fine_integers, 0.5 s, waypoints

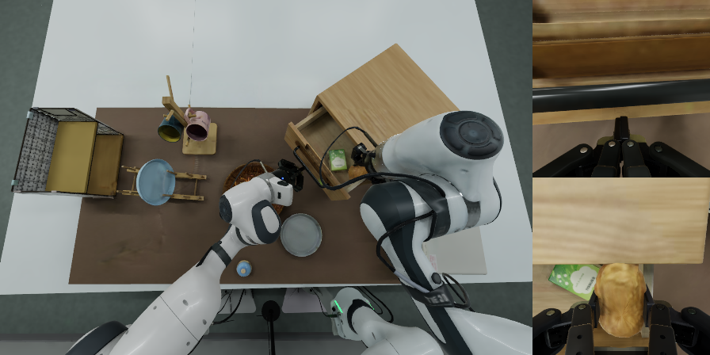R 579 -283 311, 7 -10 -99, -82 -57 0, 41. L 607 -124 195, 42 -70 -58, -86 -51 0, 0. Camera 465 13 868, 16 -1 -99, -1 -100 1
57868,-28272,31058,27279,-14322,1606,4079,60652,-12442,19547,21280,-12084,11054,40

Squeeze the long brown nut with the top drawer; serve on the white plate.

58214,-28297,31313,27225,-14250,1692,168,60678,-12413,19548,21284,-12079,11057,0
